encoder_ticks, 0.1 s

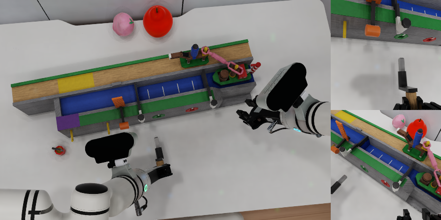R joints 33 63 -131 -115 61 51 20, 343 -161 168, 35 35 -87, 69 -73 -2, 27. L joints -48 -86 158 120 148 61 69, 235 51 104, 22 -33 -92, 8 -93 36, 17. Camera 165 48 932, 25 -3 -97, -12 -99 0
2425,2763,563,736,2744,2625,2273,27,1497,1073,3849,3418,3737,2739,2835,17

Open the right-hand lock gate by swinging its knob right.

2458,2819,546,770,2717,2615,2253,28,1548,1152,3852,3465,3741,2712,2864,0
